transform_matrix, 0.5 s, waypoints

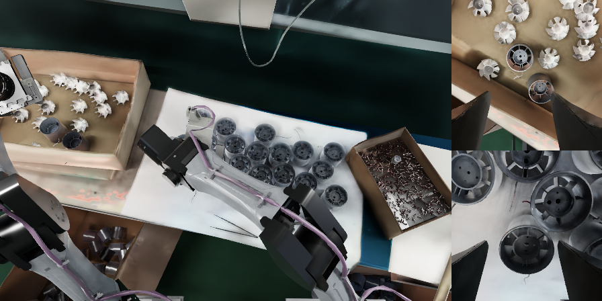R 327 103 50, 49 -9 -87, -18 -98 0, 78. L 434 489 191, 50 25 -83, 45 -89 0, 66. Camera 49 25 814, 41 1 -91, 2 -100 0
right matrix: 0.854 -0.184 0.487 0.327 -0.160 -0.983 -0.090 0.103 0.496 -0.001 -0.868 0.050; gripper: 0.078
left matrix: 0.736 0.451 0.504 0.434 0.373 -0.892 0.254 0.489 0.565 0.001 -0.825 0.191; gripper: 0.066

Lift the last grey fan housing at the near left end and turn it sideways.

right matrix: 0.860 -0.175 0.479 0.324 -0.148 -0.984 -0.094 0.099 0.488 0.010 -0.873 0.043; gripper: 0.079
left matrix: 0.737 0.450 0.505 0.434 0.372 -0.893 0.253 0.489 0.565 0.001 -0.825 0.191
